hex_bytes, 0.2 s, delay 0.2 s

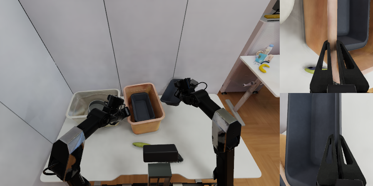R 242 608 549, 14 68 72, 84 30 -45, 7. L -94 637 435, 36 75 55, 85 -51 15, 12. Camera 815, -2 72 69, 100 3 0

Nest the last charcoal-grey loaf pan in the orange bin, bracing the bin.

78B6F677B8C37EB714FFF800800800800800800FFF
